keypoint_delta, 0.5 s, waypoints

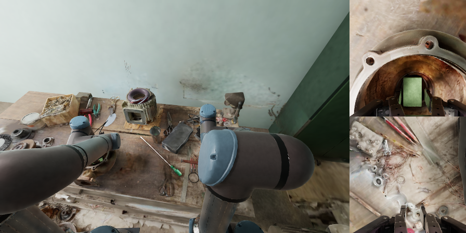R 196 838 581, 14 98 15, -71 0 70, 28. L -465 861 468, -9 99 -5, 45 0 -89, 46. Camera 905, 0 73 68, 100 0 0

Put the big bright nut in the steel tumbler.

R500500500503500497497500503 L503424500502500496498500504
